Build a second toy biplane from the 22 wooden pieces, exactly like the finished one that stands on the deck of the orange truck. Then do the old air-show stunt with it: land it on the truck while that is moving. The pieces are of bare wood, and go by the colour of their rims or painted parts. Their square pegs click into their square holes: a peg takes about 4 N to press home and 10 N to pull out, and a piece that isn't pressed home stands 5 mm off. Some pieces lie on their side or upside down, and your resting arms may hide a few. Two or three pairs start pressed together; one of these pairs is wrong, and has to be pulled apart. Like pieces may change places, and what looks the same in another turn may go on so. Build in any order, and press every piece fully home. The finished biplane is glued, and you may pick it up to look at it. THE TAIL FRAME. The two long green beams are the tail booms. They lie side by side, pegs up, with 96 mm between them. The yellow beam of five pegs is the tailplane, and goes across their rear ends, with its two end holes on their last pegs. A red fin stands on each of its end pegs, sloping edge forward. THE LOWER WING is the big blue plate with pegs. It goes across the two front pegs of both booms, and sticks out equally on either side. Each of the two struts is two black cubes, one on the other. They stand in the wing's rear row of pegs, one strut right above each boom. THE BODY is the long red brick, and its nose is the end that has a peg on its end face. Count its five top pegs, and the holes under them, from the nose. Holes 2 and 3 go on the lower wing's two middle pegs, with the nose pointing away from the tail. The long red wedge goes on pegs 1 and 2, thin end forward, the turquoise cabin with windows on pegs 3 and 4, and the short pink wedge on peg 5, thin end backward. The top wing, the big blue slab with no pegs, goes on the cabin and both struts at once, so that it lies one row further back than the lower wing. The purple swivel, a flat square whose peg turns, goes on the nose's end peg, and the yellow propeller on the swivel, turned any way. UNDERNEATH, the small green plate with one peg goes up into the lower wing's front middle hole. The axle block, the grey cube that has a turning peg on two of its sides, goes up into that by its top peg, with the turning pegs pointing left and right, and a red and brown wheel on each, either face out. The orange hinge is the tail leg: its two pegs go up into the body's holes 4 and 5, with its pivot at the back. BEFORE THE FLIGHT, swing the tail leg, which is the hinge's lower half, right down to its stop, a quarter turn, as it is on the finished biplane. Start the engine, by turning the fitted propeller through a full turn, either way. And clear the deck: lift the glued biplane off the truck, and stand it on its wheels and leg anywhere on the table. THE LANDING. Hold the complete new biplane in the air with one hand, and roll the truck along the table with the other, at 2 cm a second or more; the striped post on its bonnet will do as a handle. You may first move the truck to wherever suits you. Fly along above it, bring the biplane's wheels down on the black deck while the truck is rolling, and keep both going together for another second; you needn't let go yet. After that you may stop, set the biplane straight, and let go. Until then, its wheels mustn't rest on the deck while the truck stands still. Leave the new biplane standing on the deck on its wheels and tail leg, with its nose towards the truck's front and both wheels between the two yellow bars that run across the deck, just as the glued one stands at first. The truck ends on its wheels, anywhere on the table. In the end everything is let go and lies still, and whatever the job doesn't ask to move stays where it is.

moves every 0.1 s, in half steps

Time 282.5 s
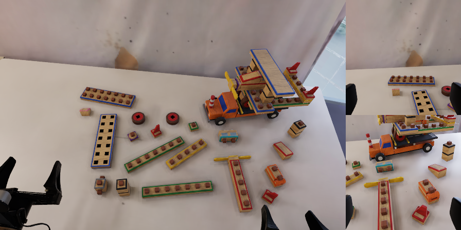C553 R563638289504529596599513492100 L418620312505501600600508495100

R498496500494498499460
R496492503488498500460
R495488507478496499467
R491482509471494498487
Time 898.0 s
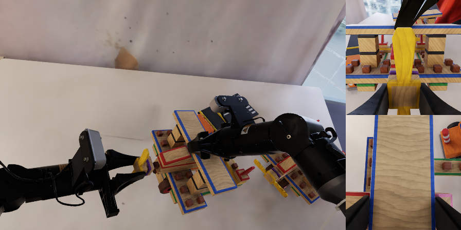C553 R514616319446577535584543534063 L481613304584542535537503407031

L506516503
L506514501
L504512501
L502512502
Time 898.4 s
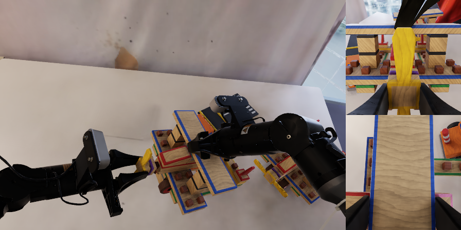C553 R514616319446577535584543534063 L482614305584542535537504407031

L502512500
L502514498
L500514498
L498514500
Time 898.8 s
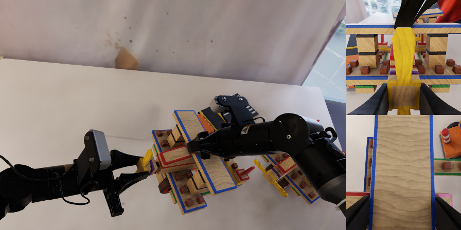C553 R514616319446577535584543534063 L483615305584542535537504407031

L497514505
L497510505
L499506504
L502504498
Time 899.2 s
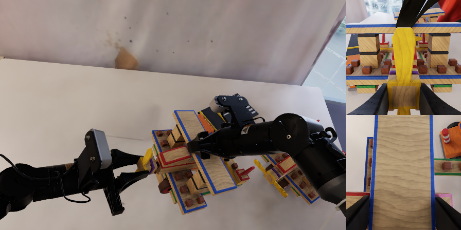C553 R514616319446577535584543534063 L482615306584542535537504407031

L503502495
L503506495
L501510494
L498510498
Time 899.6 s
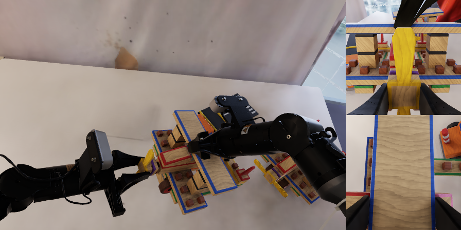C553 R514616319447577535584542535063 L483615305584542535537503407031

L496512503
L498512502
L500510500
L500510500
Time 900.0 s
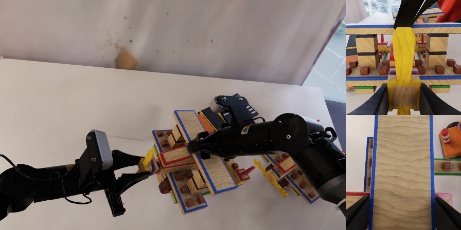C553 R514616319447577535584542535063 L483615305584542535537504407031

L500508500
L498508500
L498508500
L498508500
L498508500
L498508500
L500508500
L500506498
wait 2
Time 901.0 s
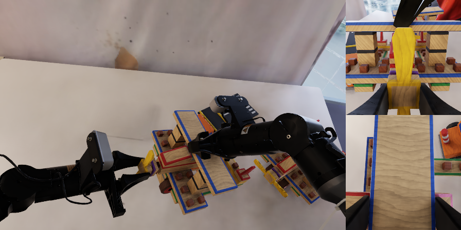C553 R514616319447577535584542535063 L483616305584543535537503407031

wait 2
L499500504
L497500506498500498490
L497500506
L497498508
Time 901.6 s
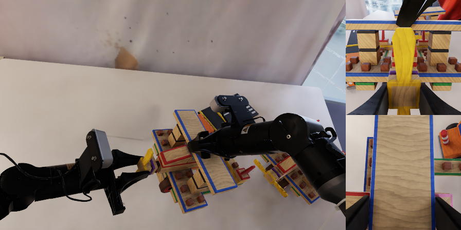C553 R514616320447577536584542535063 L483616306583543535538503407031

L501494504
L506490499
L511490492
L510492486
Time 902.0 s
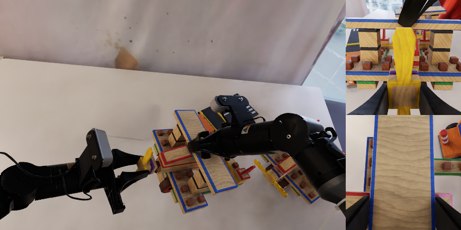C553 R514616320447577535584542535063 L482617306583543535538502408031

L508498485
L502506488
R496500499 L499508496
R496498499 L496506503
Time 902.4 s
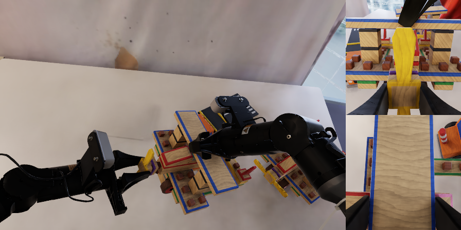C553 R514617320447577535584542535063 L483617306583543536539502408031

R496496499 L497504505
R498496500 L500496502
L506490499
L508492497
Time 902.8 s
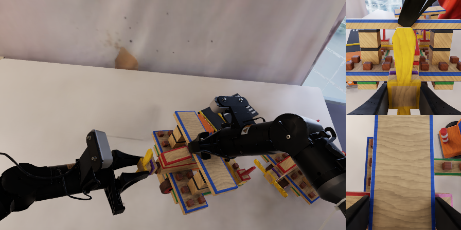C553 R514617319447577535584542534063 L482617306583543535538502407031

L508494497
L507494495
L507494495
L505494495
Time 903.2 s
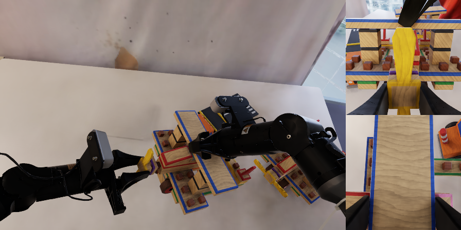C553 R514617320447577535584542535063 L483617306583543536538502408031

L505494495
L505494495
L505494495
L505494495
L506494497
L504496497
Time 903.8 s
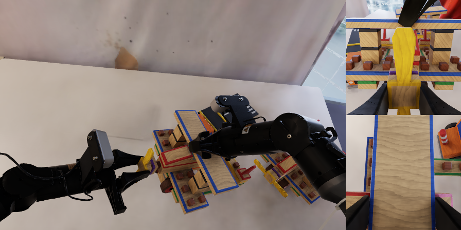C553 R514616320447577535584542535063 L483617307583543536539503408031

L504496497
L505494493
L507492491500504498490
L507492491
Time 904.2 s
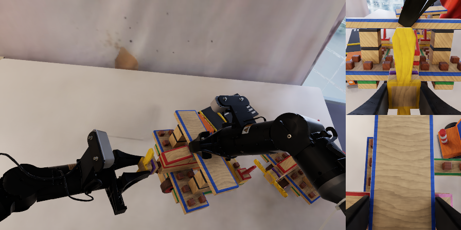C553 R515616320447577535584541535063 L483617306583543536539502408031

L509490489502504500490
L507496489
R496500499 L505502489
R496500499 L499504496
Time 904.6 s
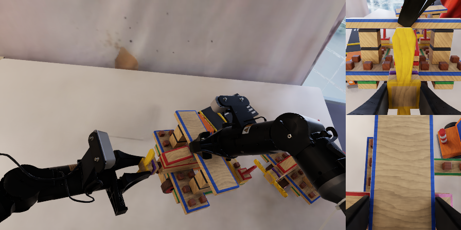C553 R515617320447578535584541535063 L483617306583543536539503408031

R496500499 L496506501
R496500499 L499500506
L501492508
L506490503
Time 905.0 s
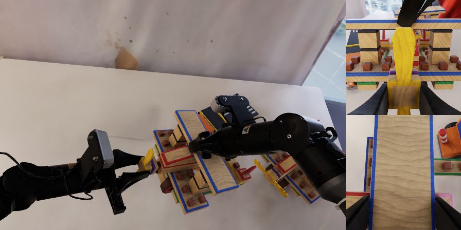C553 R515616320447577535584541535063 L483617307583543535537503407031

L508488497
L511488492
R497500496 L509494491
R495500497 L505500489
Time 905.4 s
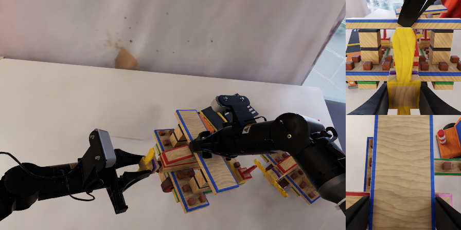C553 R515616320448577536584541534063 L483617307583544536538504408031

R495500497 L503500494
R495500497 L502500498
R495500497 L502502498
R495500497 L501500496
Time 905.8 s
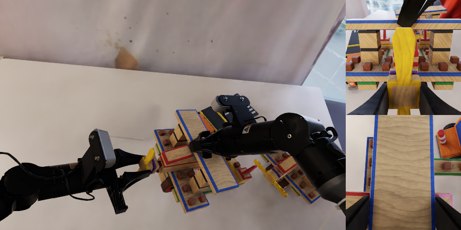C553 R515616320448577536584541534063 L483617307583543536538504408031

R495500497 L501498496
R495500497 L501500496
R495500497 L501500496
R495500497 L501500496
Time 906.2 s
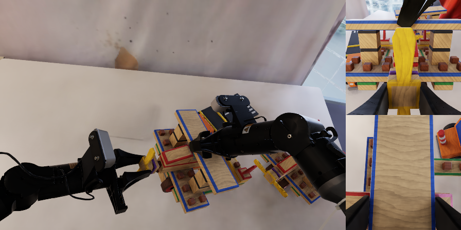C553 R515616320448577536584541534063 L483617307583543536538504408031

R495500497 L501500496
R495500497 L501500496
R495500497 L495498495
R495502497 L489496495
R495500497 L485494496500500500490
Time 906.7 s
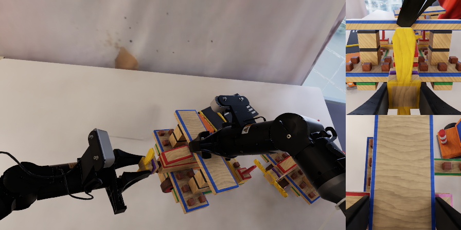C553 R515616320448577536584541535063 L483617307583543535537503407031

L488498498
L492498497
L497498494500502498490
L501500496
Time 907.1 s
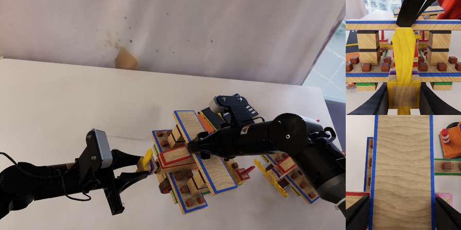C553 R514616319447577535584542535063 L482616306584543534537502407031

R504502501 L504502497
R504502501
hold
hold
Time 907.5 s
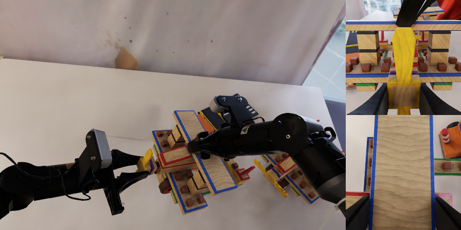C553 R514616319447577535584542535063 L482616306584542534537503407031

hold
L498498498
L495498497500498502490
L493500495
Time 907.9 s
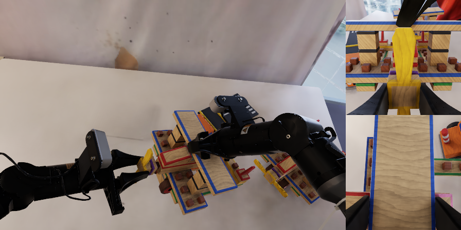C553 R514616319447577535584542535063 L482616306584542534537502407031

L493500493
L494498497
L496498501
R504500501
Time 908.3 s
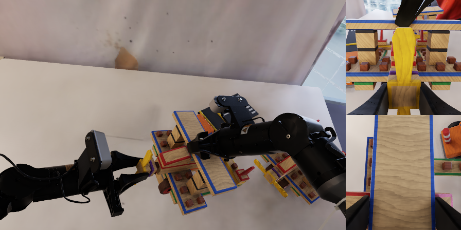C553 R514616319446577534583543535063 L482616305584543534537501407031

R504502501
R502502502
hold
hold
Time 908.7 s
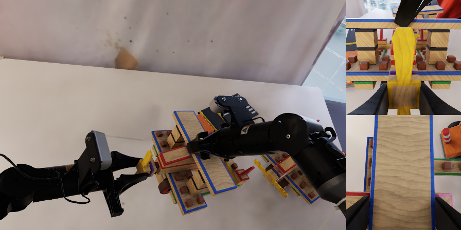C553 R514616319446577534583543535063 L482617305583544534537502407031

hold
hold
L500496500
L500496500
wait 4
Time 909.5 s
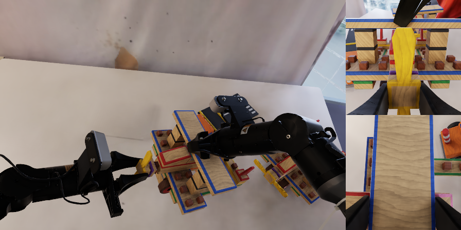C553 R514616319446577535584543534063 L482616305583543534537502407031

hold
L498498498
L496496499502498500490
L496494499
L494494499
L496498501
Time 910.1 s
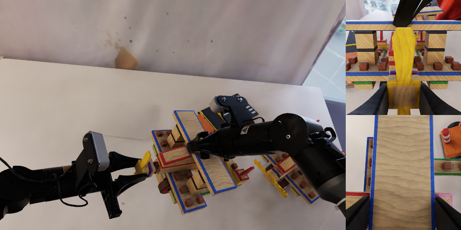C553 R513616319446577535584543534063 L482615304583543534537503407031

L498500502
hold
hold
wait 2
L499500504
